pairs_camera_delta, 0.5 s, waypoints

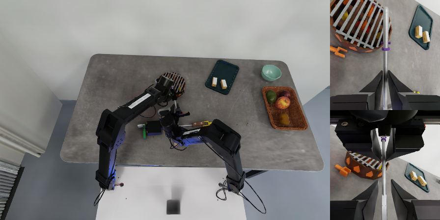R 60 -24 1013, 16 -74 65, 89 -18 -42, 20. L 48 -78 1012, 41 -7 91, 89 -17 -41, 7. Camera 979, 2 -49 -87

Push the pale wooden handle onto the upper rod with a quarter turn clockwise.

R: position x=-5 y=+18 z=-15 rotation rx=-0.1 ry=-0.2 rz=-0.4 grip=+1 | L: position x=-20 y=+6 z=+2 rotation rx=+2.3 ry=-2.3 rz=+4.6 grip=-7
